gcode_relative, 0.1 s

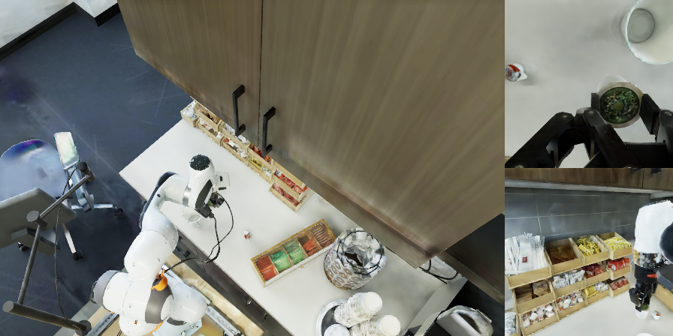R 368 160 194, 1 -2 -100, -2 100 -2, 44. Camera -15 -375 1722, 35 29 -89, 64 -77 0

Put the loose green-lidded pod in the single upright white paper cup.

G91 G1 X-8.2 Y7.7 Z-1.3 A0.1 B-0.1 C0.0 S3.6
